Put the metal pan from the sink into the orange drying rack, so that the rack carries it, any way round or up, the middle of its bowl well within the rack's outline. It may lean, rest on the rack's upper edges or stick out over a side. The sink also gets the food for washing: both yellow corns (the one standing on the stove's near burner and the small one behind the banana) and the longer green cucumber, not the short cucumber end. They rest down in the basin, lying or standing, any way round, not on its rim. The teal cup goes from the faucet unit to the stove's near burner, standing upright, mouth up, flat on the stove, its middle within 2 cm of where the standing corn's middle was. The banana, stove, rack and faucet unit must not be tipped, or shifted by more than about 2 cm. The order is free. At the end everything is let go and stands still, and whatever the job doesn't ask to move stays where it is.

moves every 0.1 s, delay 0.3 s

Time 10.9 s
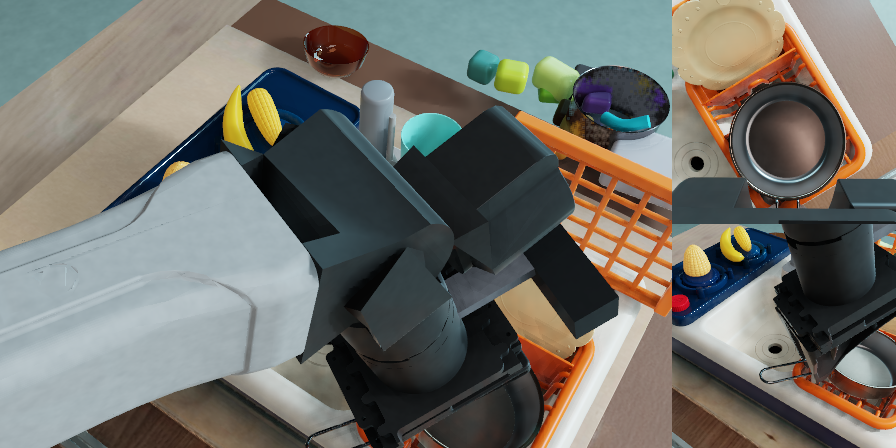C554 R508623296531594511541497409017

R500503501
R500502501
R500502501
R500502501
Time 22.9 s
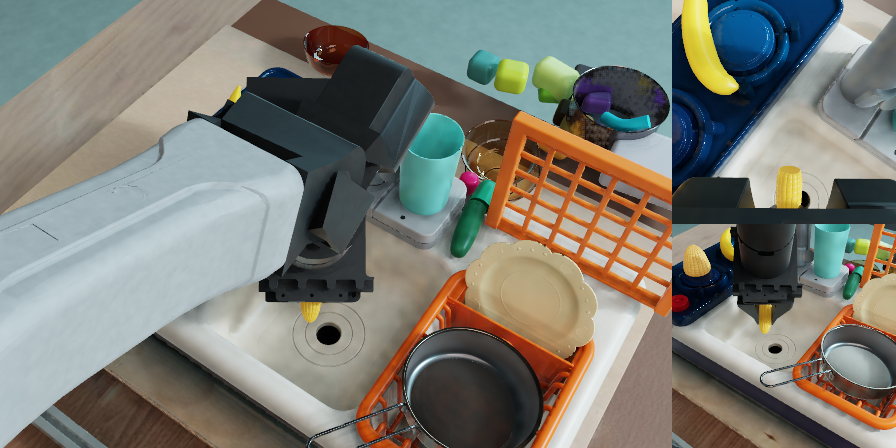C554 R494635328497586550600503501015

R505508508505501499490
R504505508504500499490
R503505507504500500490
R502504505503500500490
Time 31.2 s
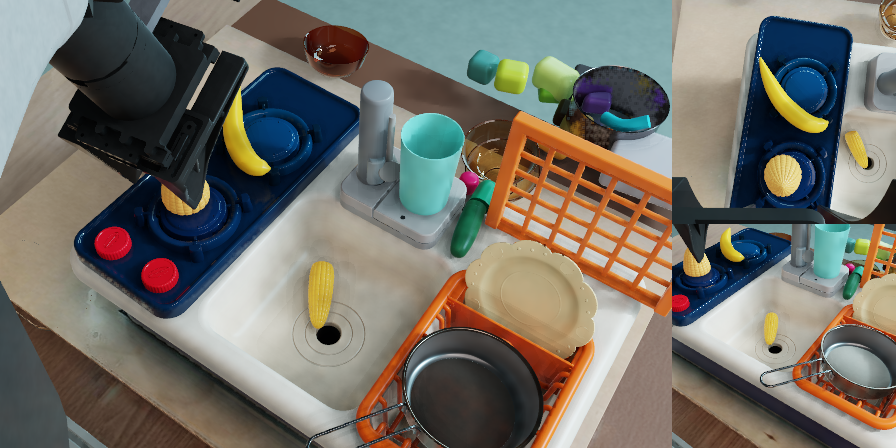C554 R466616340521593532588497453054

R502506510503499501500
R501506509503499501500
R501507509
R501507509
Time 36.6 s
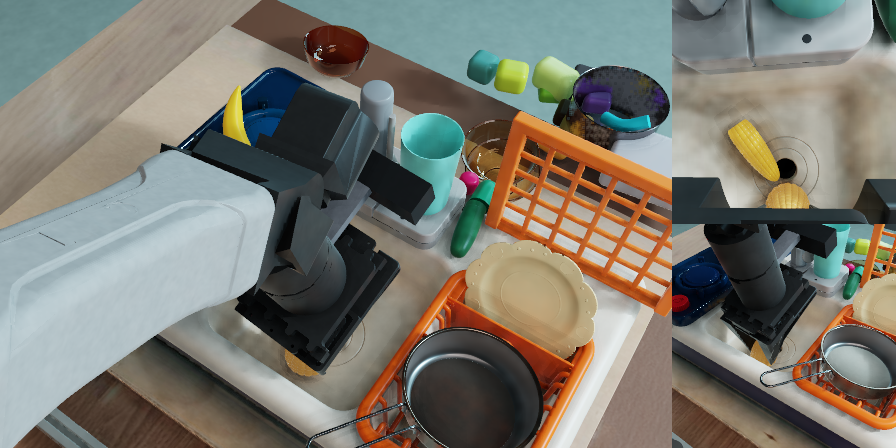C554 R493643320523594526578499437034

R500500500500501500511
R500500500500501500511
hold
hold
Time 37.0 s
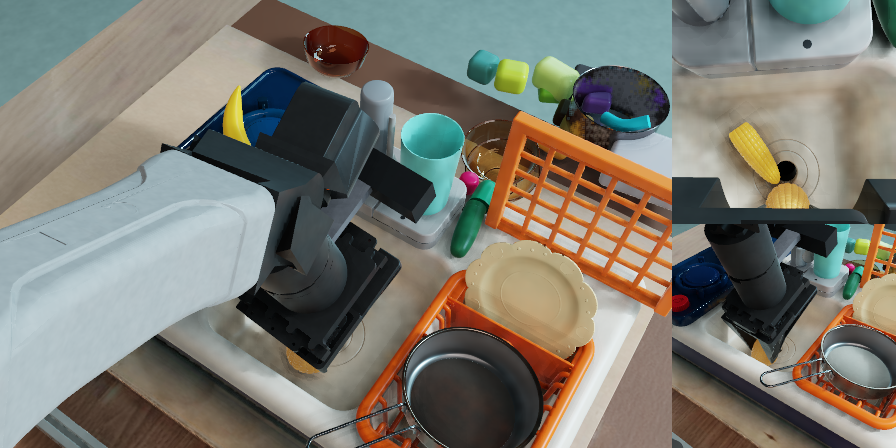C554 R493643320523594527577499437045

hold
hold
hold
hold
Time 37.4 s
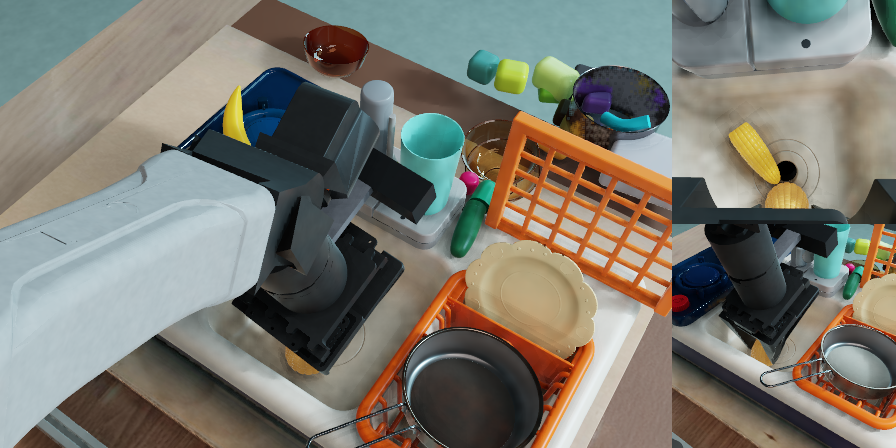C554 R493643320523594527577499436043

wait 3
R499485500501505498500
R499471500502511497500
R500451500503518495500
R501436503504522492500
R505432502504525491500
R507436496502527492500
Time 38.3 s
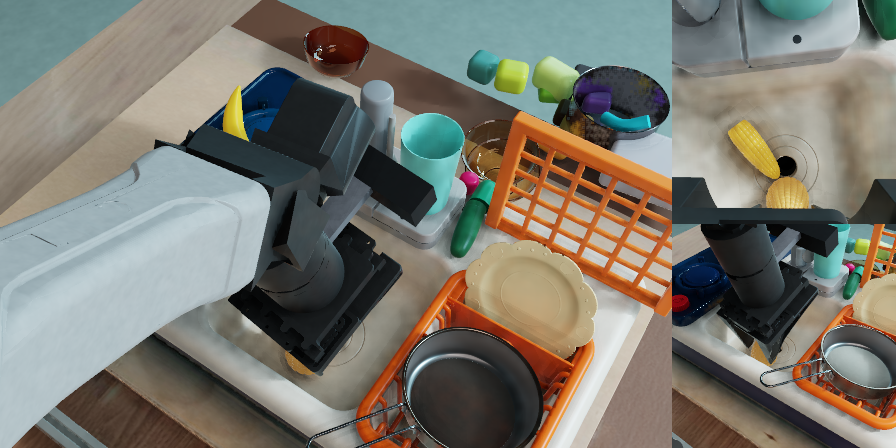C554 R492638320525593525572499431043

R516445493500528493500
R523450494499528493500
R532456499498528494508
R538459502498527494508
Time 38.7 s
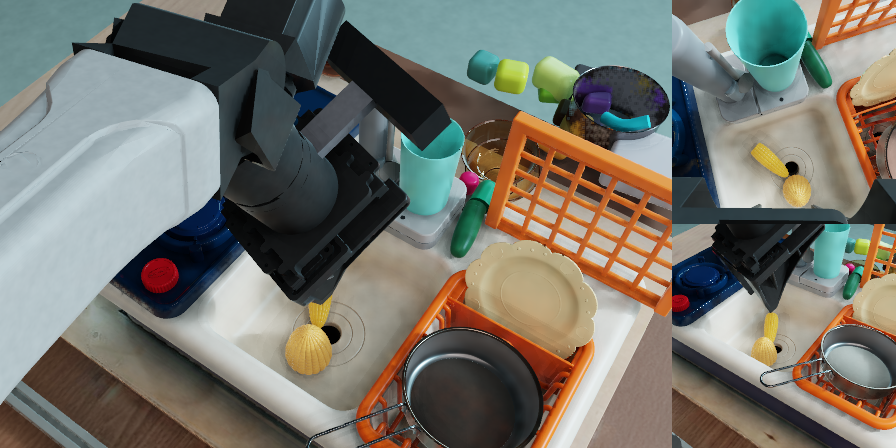C554 R494617325539588526554501416043

R541461505499527493508
R540463507500527492500
R532474514499525497506
R525485518498524501505
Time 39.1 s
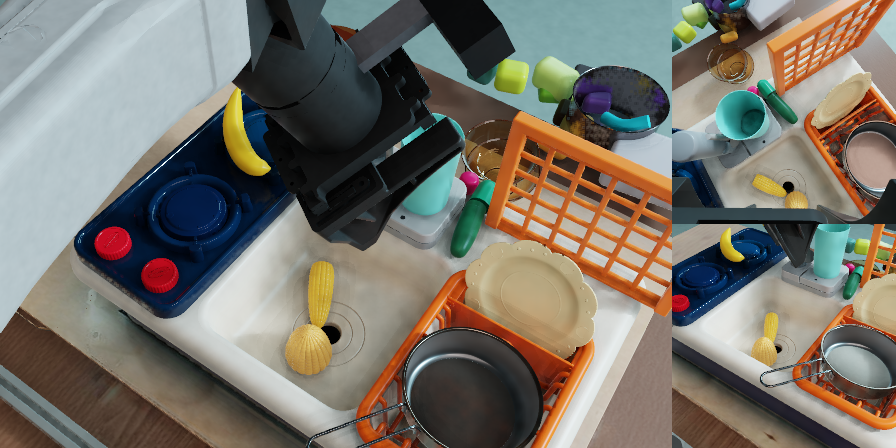C554 R505604329550585516531500405052

R515495511497518503500
R507503508497514505500
R502504505497512505500
R502502510498511505500
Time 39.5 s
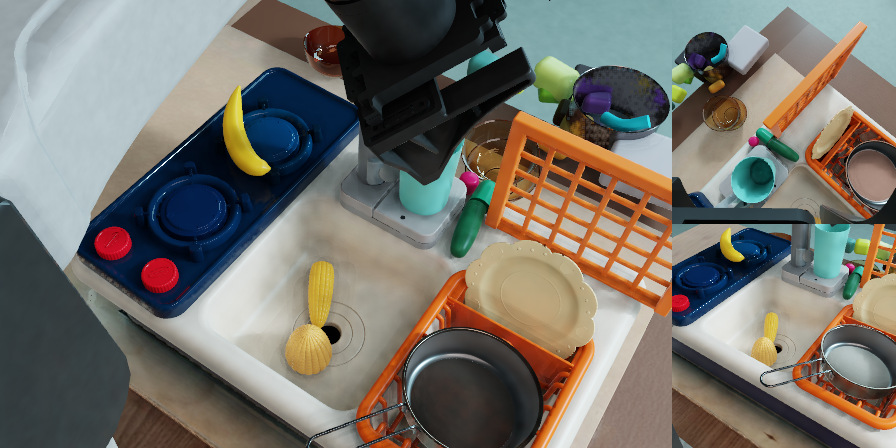C554 R514598337553584507511501401058

R502502511499509504500
R500502509499508504500
R498500504499505504500
R498499503499504503505
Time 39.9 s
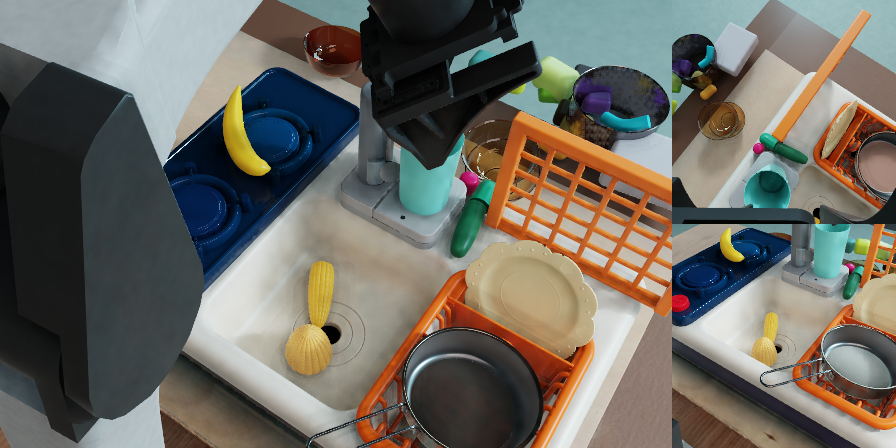C554 R516600342550587499500499400058

R498499504500504503505
R498500505500504503500
R498501507500504504500
R498502507499503504500
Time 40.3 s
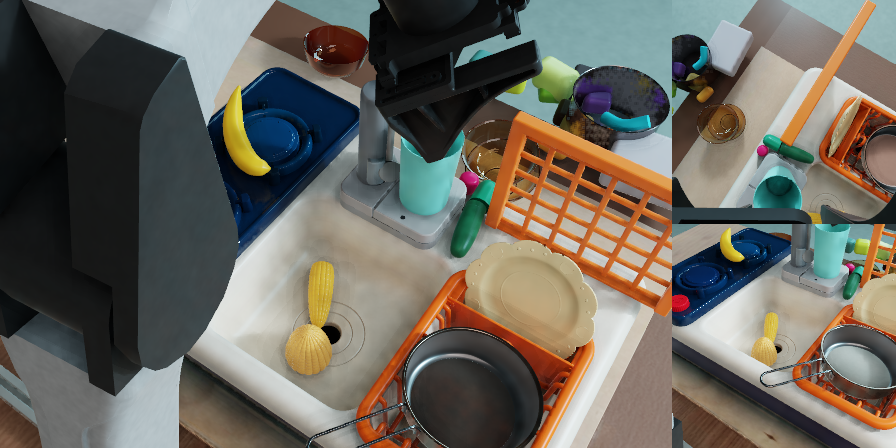C554 R517601344547588495494498400063

R498500505500502503500
R497499501
R497497499
R498497499
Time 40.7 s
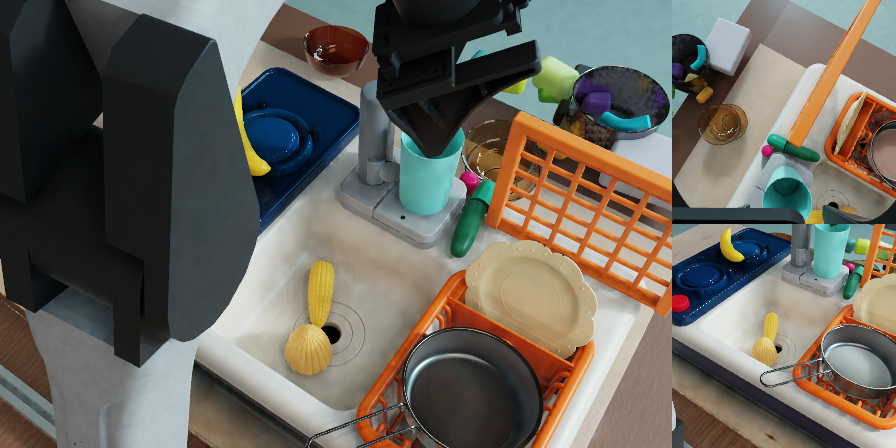C554 R517603347545589494490498400063

R498497499
R498496499
R498497499
R499497500
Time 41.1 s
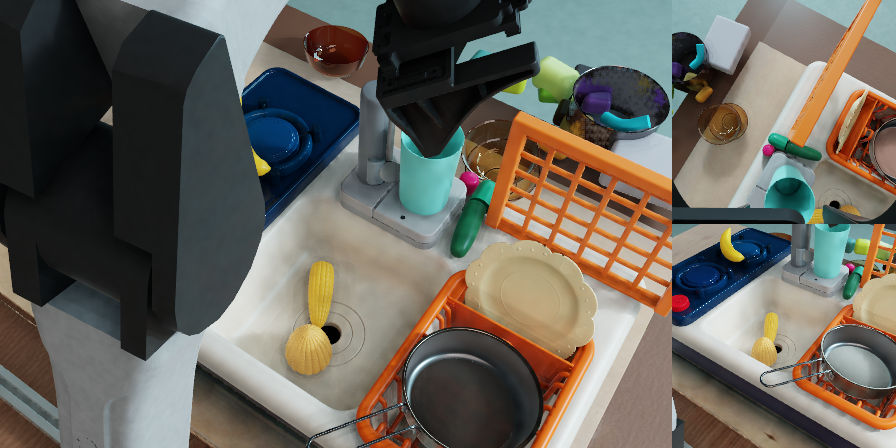C554 R517603347544589493490498401063

hold
hold
hold
hold
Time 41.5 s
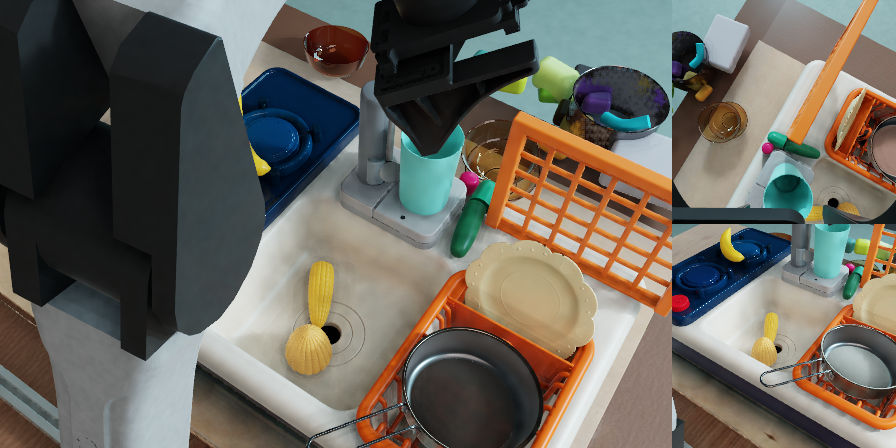C554 R516602346544590493490498401063

hold
R502509500
R503515499
R503516499
R503514500
R504508502503500498500
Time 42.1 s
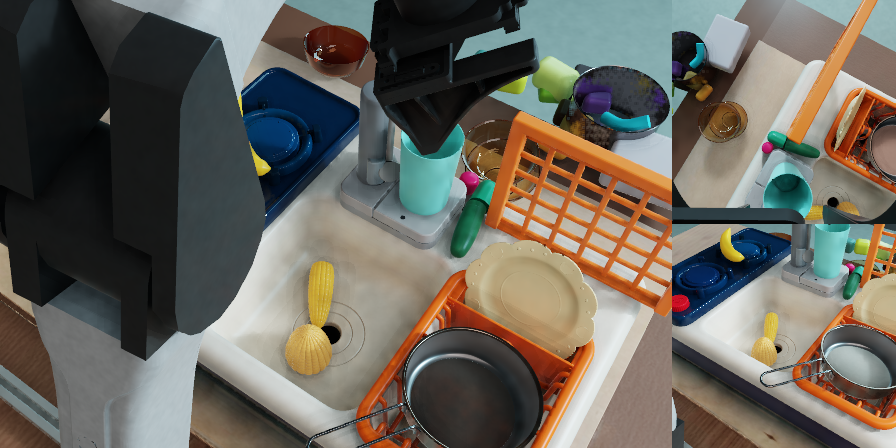C554 R516604346543590493490497401063

R505507501503500498500
R504503500503500498500
R504501500503500498500
R503501500503499498500
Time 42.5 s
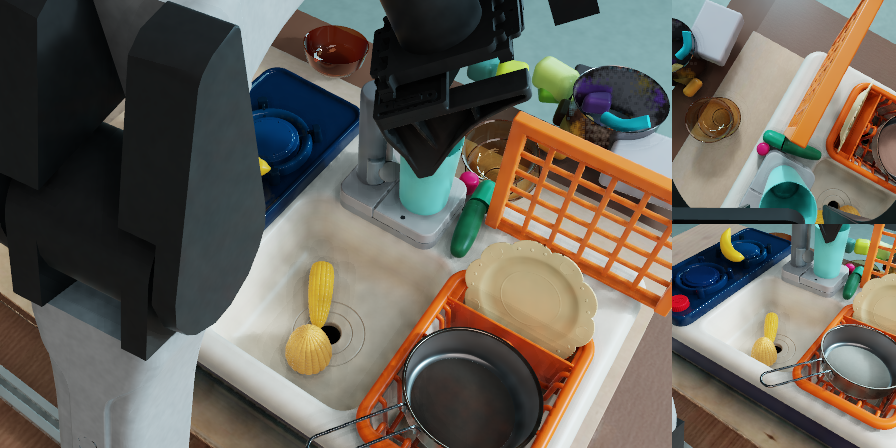C554 R516609346542590490490494401063

R503503499503499498500
R503502498503499498500
R503498498503499498500
R502494499504499498500
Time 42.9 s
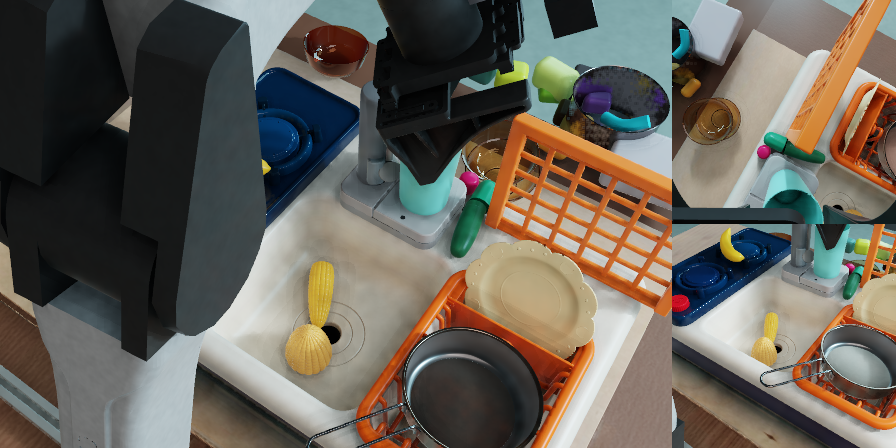C554 R517612347542590490489494401063

R502492499504499498500
R501492498503499498500
R501492497503499498500
R501492497503499498500
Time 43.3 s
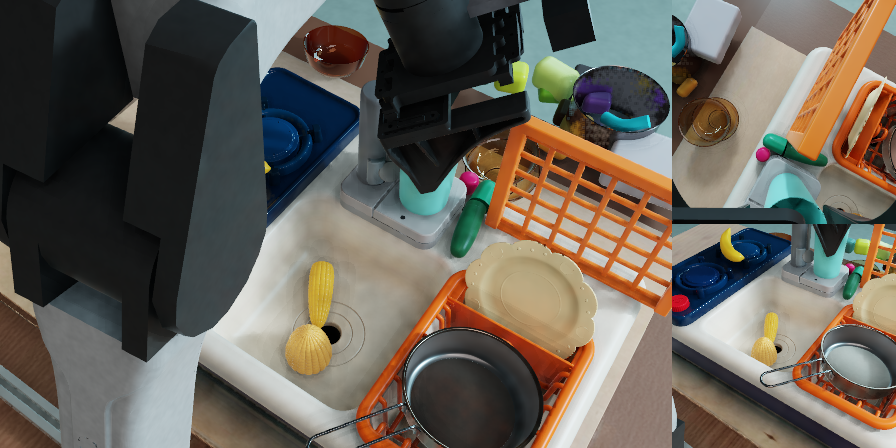C554 R517614347542590491489495401063

R501493497502499498495
R501496499501499499495
R500500500500500500490
R500503500499500500490
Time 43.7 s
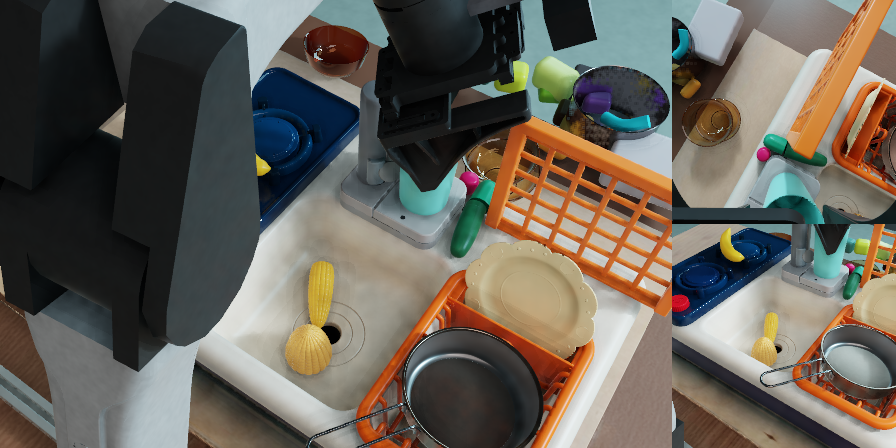C554 R517612346543590493489497401061

R500503500499500500495
R500503499499500500490
R500503499499500500490
R500501500499500500490
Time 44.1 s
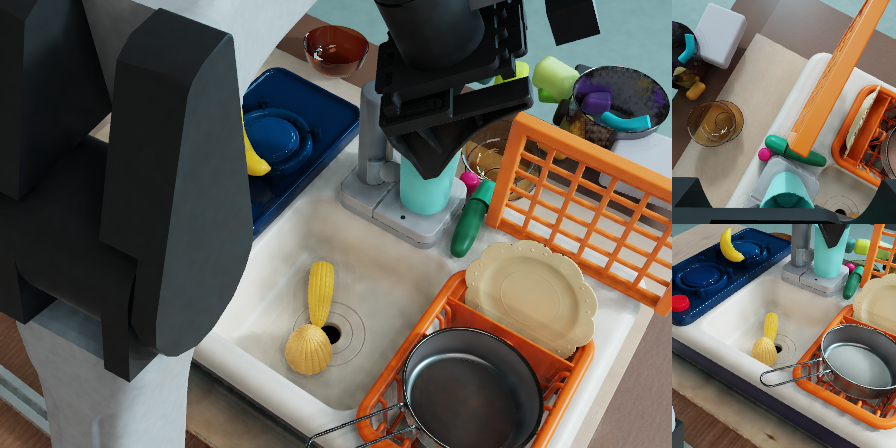C554 R517611346544590494490498401047

R500501499499500500490
R500501499499500500495
R500501499499500500495
R500501499499500500495
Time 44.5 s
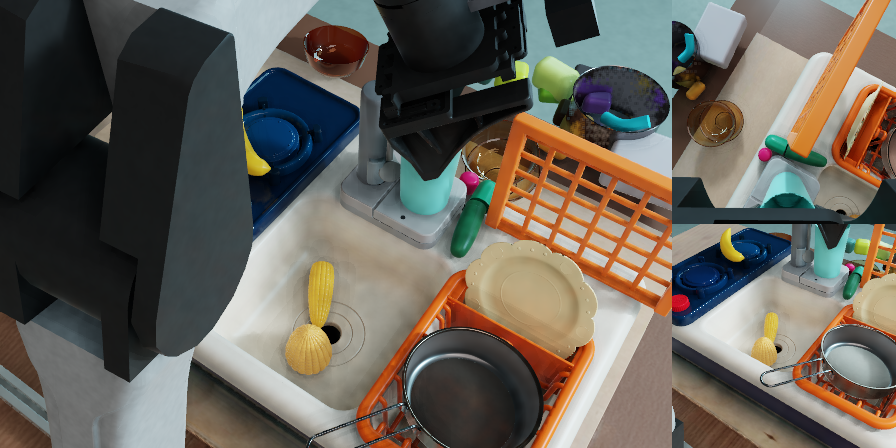C554 R517611346544590494490498401045

R500501499499500500505
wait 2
R505487495
R510473492
R504469480500494498500
R495473471501487497500
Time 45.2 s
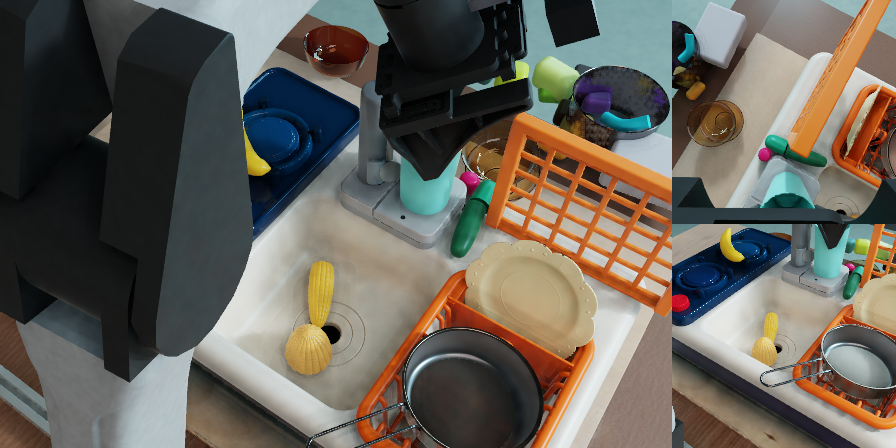C554 R517611346543590494490498401045

R489485473499487498500
R483485475501483497500
R481488479504480495500
R482494482503483496500
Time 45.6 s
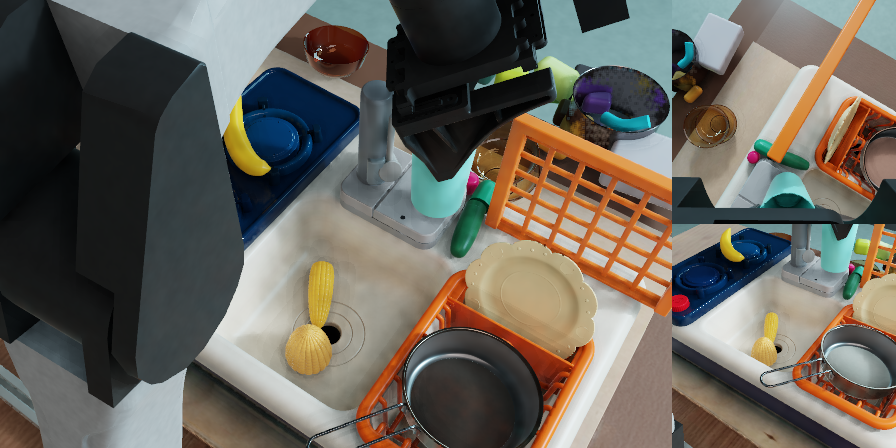C554 R517605338544589494497495400045

R476491491504481497500
R471490502505478497500
R461495511504476500500
R456496515503476502500
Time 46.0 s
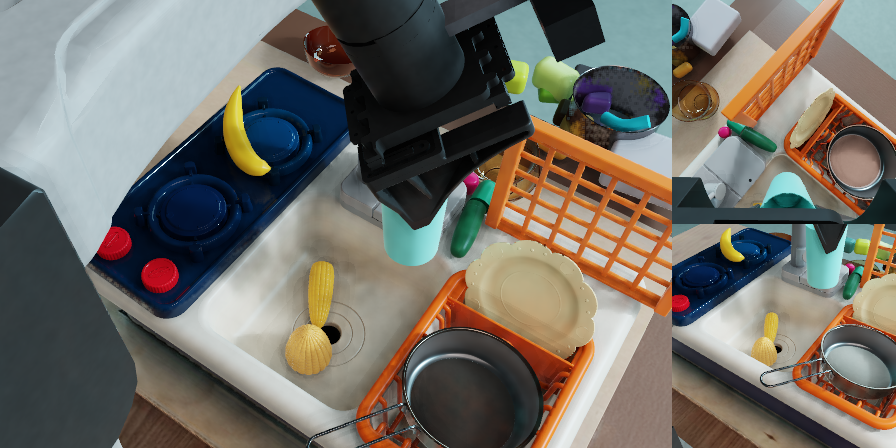C554 R511603329548588501512494401045

R464495518504481502500
R463497518503482503500
R462497518503482503500
R462496518503483503500
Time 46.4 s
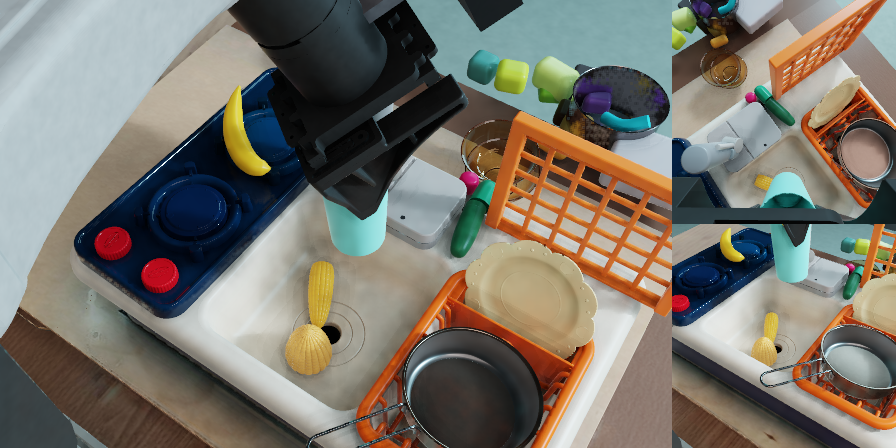C554 R499602332546588512536494407045

R460496518502483503500
R460496518502483503500
R462496518502484504500
R466498518502486504500
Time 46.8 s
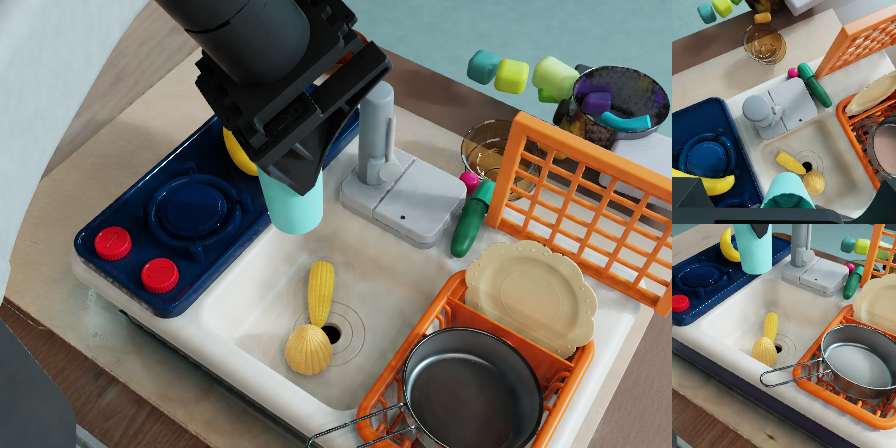C554 R488603337542589520552495415045

R472500517502488504500
R475501516502490503500
R479500516503491503500
R482500515503492503500
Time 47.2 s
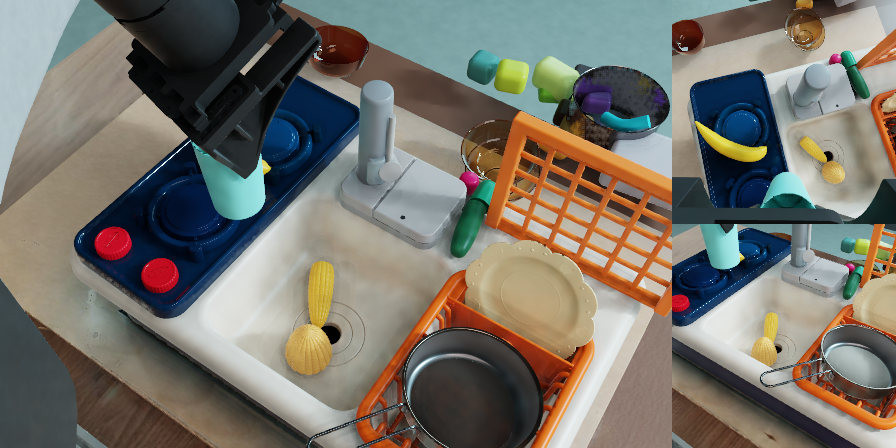C554 R477603340536590525565495424045

R487498513503495503500
R490500512503497502500
R491502511503498502500
R491504511503498502500
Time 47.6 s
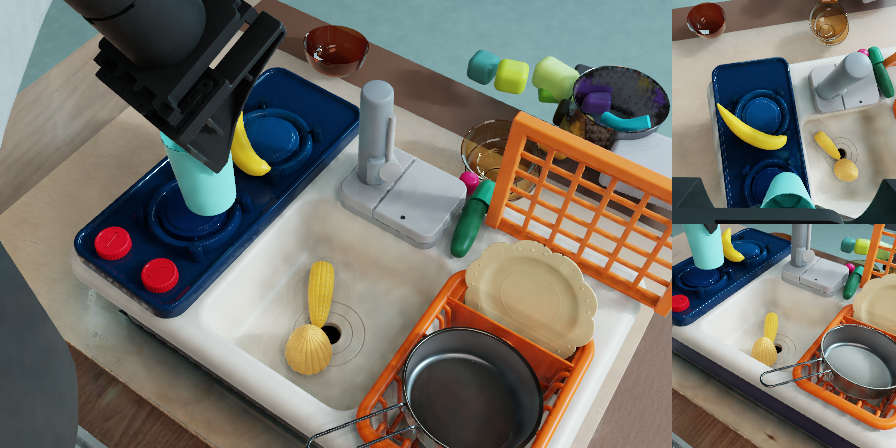C554 R473605342534590527570495429045

R491506510503499502500
R491509509502499502500
R492508508
R494505508
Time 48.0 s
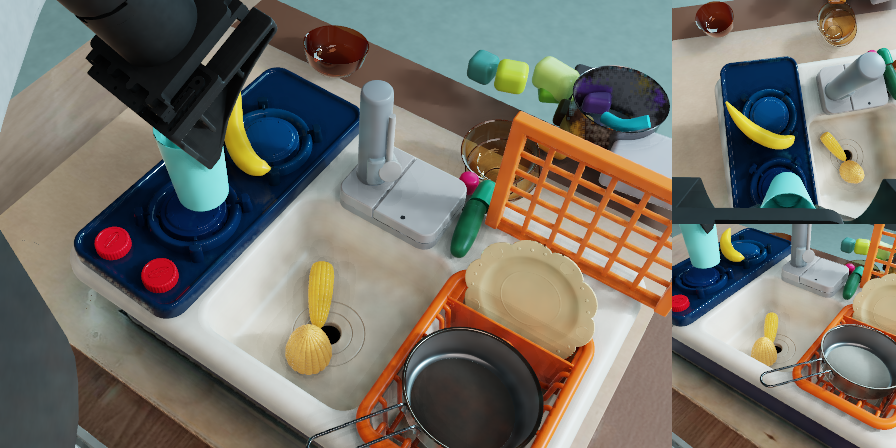C554 R472605343533590528572496430045

R495503507502501502500
R495502507502501502500
R495502506
R495502506
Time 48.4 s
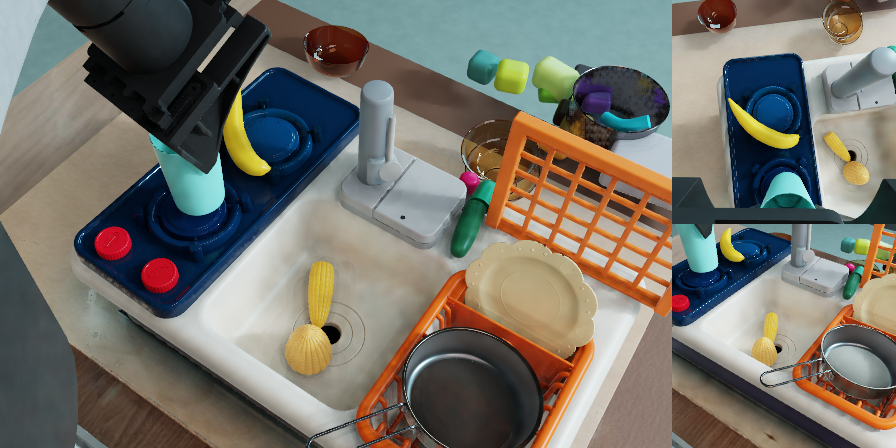C554 R471607344533590529572496431045

R496502505
R497501503
R498500502
hold
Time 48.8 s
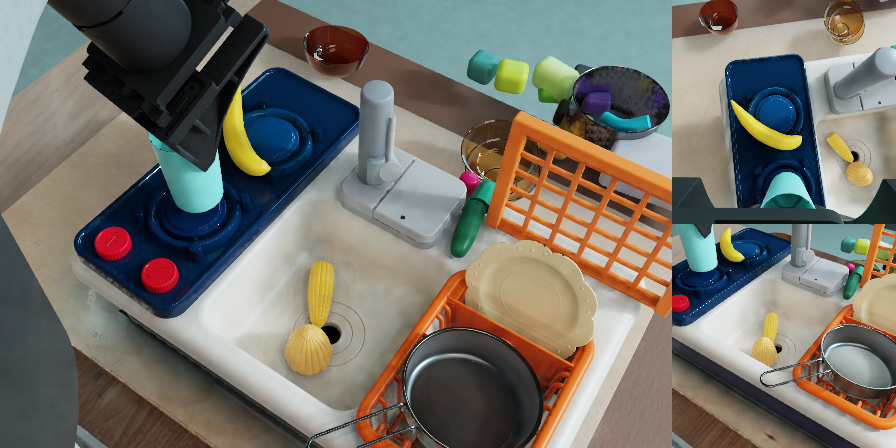C554 R470607345532590529572497430045

hold
hold
hold
hold
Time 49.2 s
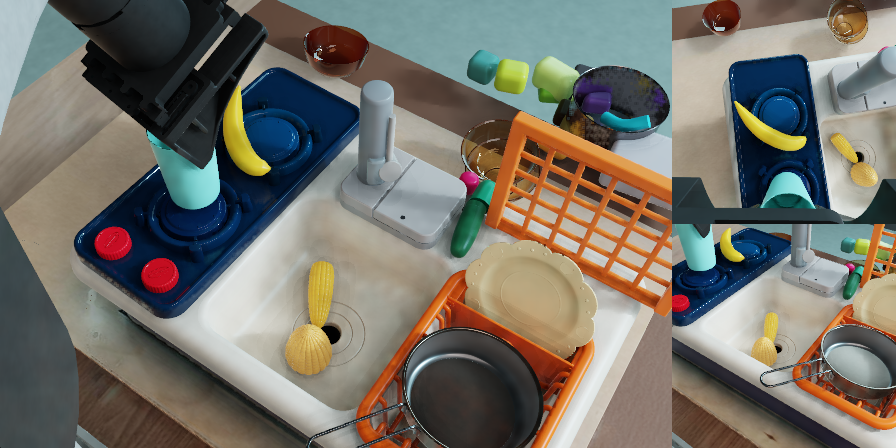C554 R470607345532590530571498430045

R499502498
R498505497
R499506497
R500505497
R500503499
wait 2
